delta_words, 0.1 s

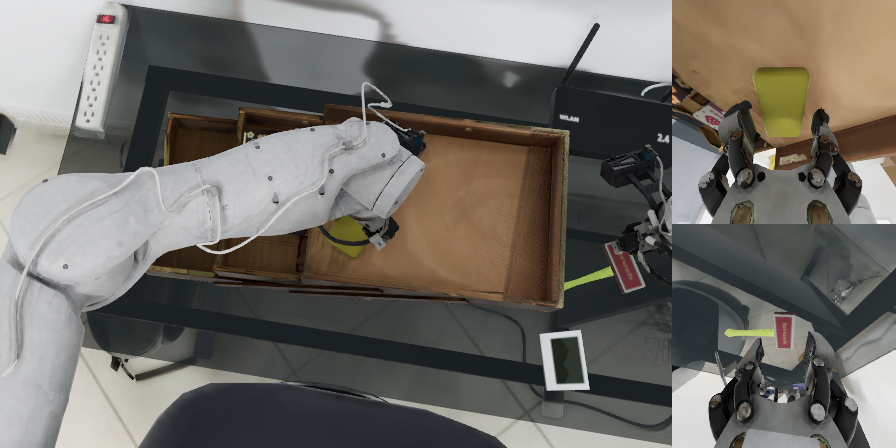R 464 1000 218, -2 100 5, 95 1 30, 56. L 37 939 236, 0 100 0, 80 0 -60, 77. Camera 1068, 0 97 24, 100 0 0

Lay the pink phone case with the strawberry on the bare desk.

R down 8 tipaway 0 open 1 L left 1 up 11 away 2 cw 3 open 1
